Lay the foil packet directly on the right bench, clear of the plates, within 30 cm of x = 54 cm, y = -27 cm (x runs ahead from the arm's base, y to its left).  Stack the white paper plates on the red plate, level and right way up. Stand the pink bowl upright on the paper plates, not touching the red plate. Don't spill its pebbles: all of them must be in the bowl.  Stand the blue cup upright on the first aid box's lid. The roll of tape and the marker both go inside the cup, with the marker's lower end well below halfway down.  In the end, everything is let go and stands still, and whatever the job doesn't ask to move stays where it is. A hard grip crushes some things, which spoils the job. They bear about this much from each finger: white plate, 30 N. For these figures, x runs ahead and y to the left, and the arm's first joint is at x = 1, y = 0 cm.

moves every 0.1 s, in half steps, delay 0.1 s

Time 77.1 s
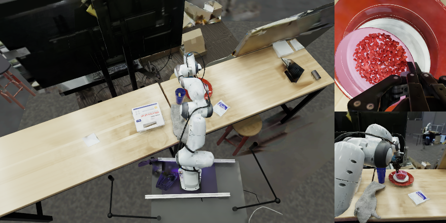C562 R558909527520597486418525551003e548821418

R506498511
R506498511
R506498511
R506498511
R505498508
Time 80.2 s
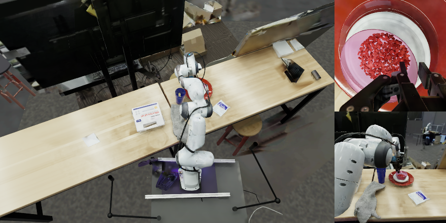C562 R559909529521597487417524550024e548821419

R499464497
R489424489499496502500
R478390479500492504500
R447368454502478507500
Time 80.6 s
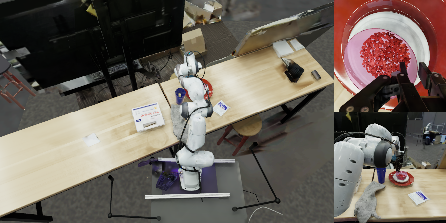C562 R558903529521597488417524551024e547818417

R420358431502466511500
R395368404501458513500
R384380385501454515500
R375412368499450515500
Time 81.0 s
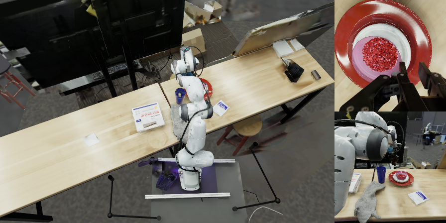C562 R544882522517598494409518538024e545807407

R371438361501450515500
R380474366501450513500
R393500377504452512500
R422514402505460508500
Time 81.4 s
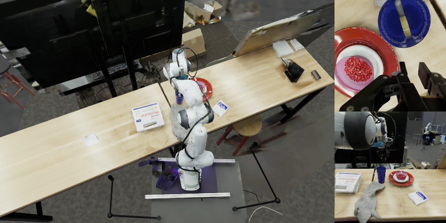C562 R523874505510599496402511518024e543796392

R446518424505466508500
R474512451504476506500
R492506471505484504500
R501502485504490501500
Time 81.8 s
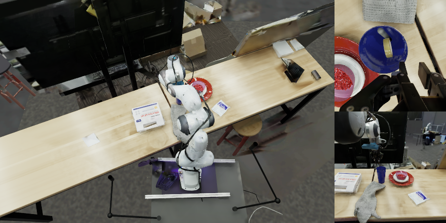C562 R516876497508600498401508507024e542791384

R501500492504490501500
R500498496504492501500
R501498496504492501500
R501498496504494501500
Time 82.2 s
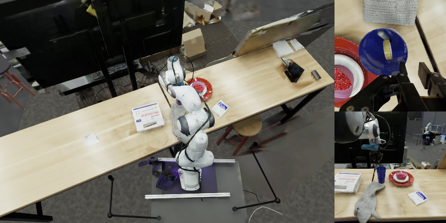C562 R516876496508600499400508506024e542791382

R501498496
hold
hold
hold
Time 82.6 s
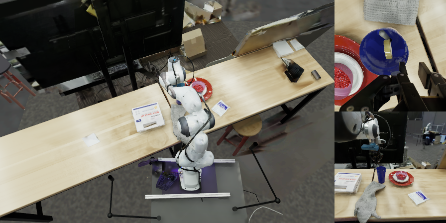C562 R517876496507600500400507504024e542790381

hold
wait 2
R501512498
R500524494
R502542488
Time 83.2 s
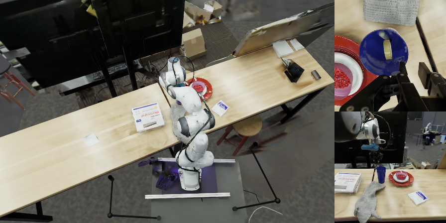C562 R516877495507600500400507504024e542790381

R504554484
R505554487
R504550489
R505540493
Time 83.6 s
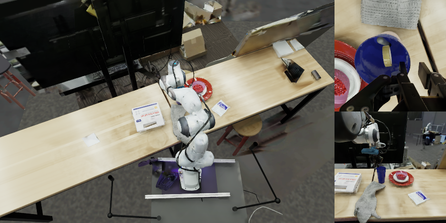C562 R517885494507600500400507503024e542790381

R503532497
R502520501
R501512503
R500506504
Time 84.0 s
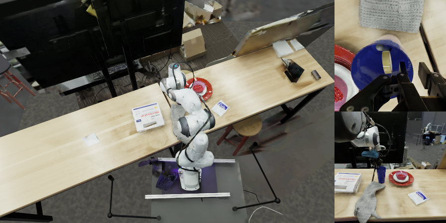C562 R517888493506600500400506503024e542790381

R500504504
R500502504
R500502504
R500502504
R500502504
R500502504
R500502504
R500502504
R500502504
R500500504
R500498504
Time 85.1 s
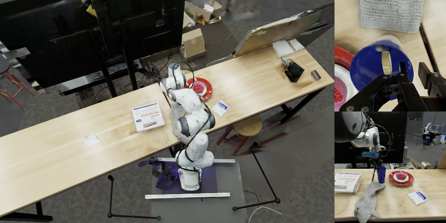C562 R517889493506600500400506504024e542790381

R500498504
R501498503
hold
hold
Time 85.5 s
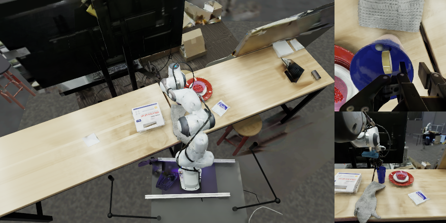C562 R517889493507600500400507504024e542790381

hold
hold
R498500499500500500475
R500500500500500500475
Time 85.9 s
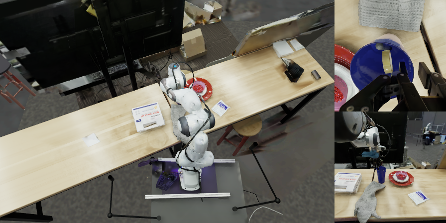C562 R517889493507600500400507504022e542790381

R500500500500500500478
R500500500500500500488
hold
hold
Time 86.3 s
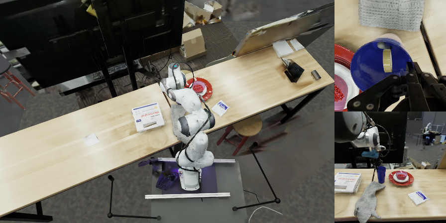C562 R517889493507600500400507504004e542790381

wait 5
R501482498
R501464498
R484430485
R470398473500504500496
R433380445501510503496
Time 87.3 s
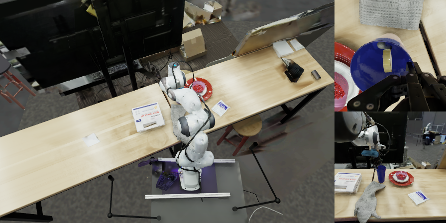C562 R516884494508600500400508504004e542789379

R403374418503514503496
R377382395502516505496
R369394383502518505496
R365414378502518505496
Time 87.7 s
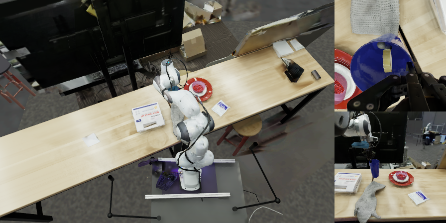C562 R500867483507600502401507511004e540787371

R367432378502520505496
R365460378502520505496
R366482376502522505496
R371510378500522504496
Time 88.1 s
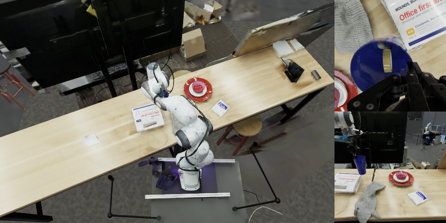C562 R477858467506600505402505521004e537785363

R381528381500522504496
R420552414500516504496
R456570447500510504496
R490566475500506504496
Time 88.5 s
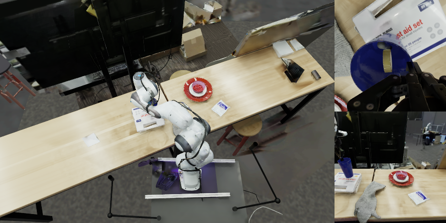C562 R460864453506600505404505528004e535785360

R506556490
R507534494
R504516495
R504506495
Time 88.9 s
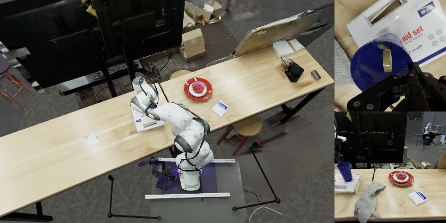C562 R461870453506600505404505529004e535785360

R504508495
R504508495
R504508495
R504508495
R504508495
R502508494
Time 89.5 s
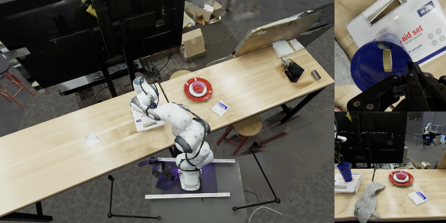C562 R461870453505600505405503531004e536785359

R501508496
R500508496
R500508496
R499508497
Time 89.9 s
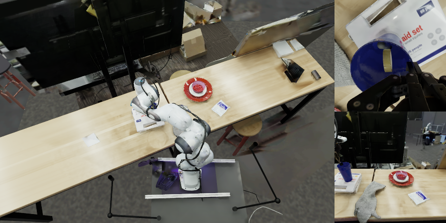C562 R461870452504600505405502531004e536785358

R499508497
R499508497
R499508497
R499508497498496499536
R499508497498496499536
R500508496498496499534
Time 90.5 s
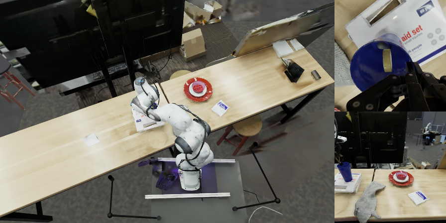C562 R461871452504600505405502531015e536785358

R498496499498496499525
R496488505500498500516
R496484505500498500507
R496486505
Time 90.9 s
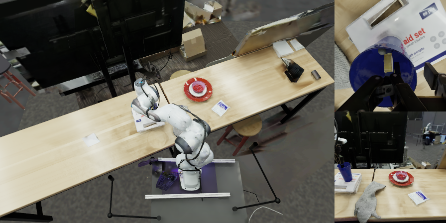C562 R461872452504600505405503530040e536785358

R499488504
R499492502
hold
hold
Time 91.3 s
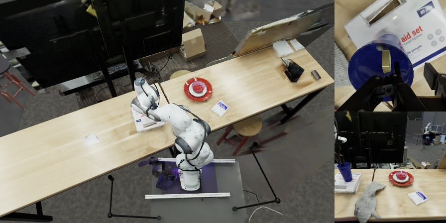C562 R461870452504600506404502530040e536785358

hold
hold
R500486500
R500468500
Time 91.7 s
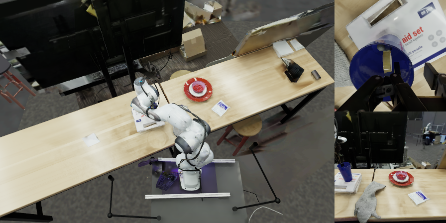C562 R461870452505600505405503530040e536785358

R503432497
R507402492
R519384477
R530378467
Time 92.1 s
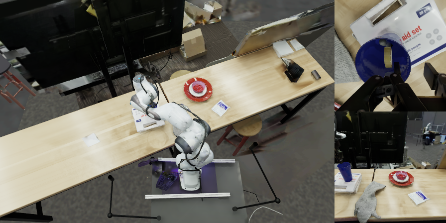C562 R461860452505600504404504529040e536785357

R533398463
R532422467
R523456479
R515480489
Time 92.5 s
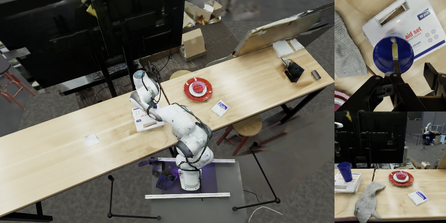C562 R464846447505600504404504529040e537784352

R510496495
R510500497
R510500497
R510500497
R508500497
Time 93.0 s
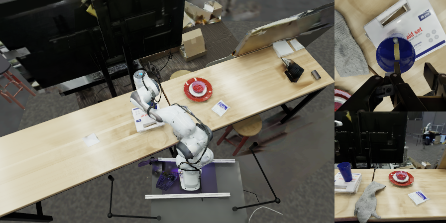C562 R465846447505600504404503529040e538784351

R506500496
R504500495
R502502494
R501502496
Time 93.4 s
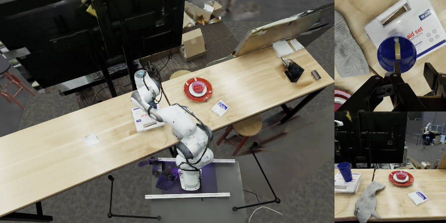C562 R466846447505600504405503530040e538784350

hold
hold
R497500503
R495500502
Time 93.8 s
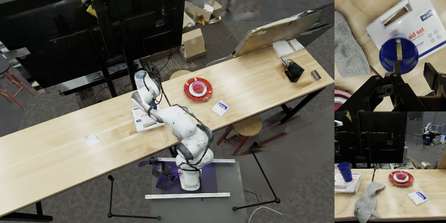C562 R466846446505600504405504530040e538784349

R495500502
R495500502
R497502503
hold
hold
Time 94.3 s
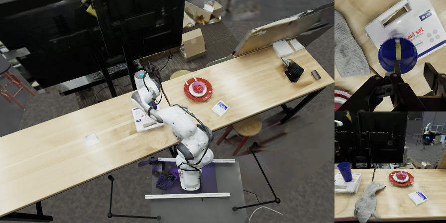C562 R466846446505600505405503530040e538784349

hold
hold
hold
hold
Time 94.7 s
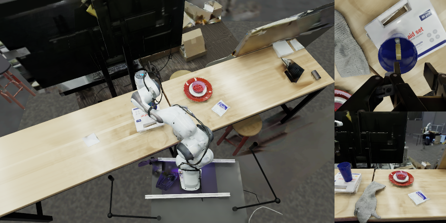C562 R466846446505600505405503530040e538784349

hold
hold
hold
hold
